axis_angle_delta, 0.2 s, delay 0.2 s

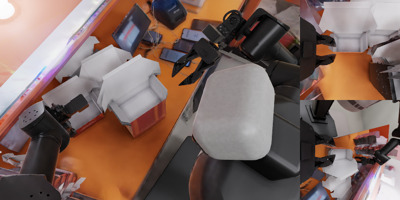R 295 -185 315, 29 70 -65, 95 -30 10, 35. L 568 159 108, 12 -14 -98, -95 28 -15, 31. Camera 139 190 1032, 24 -32 -92, -80 -59 0

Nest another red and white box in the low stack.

right position: 0.0 0.0 0.0; rotation: 0.31 -0.10 0.95 0.1; gripper: 3.6
left position: -0.2 -0.2 -5.1; rotation: 0.93 -0.16 -0.34 0.1; gripper: 2.4
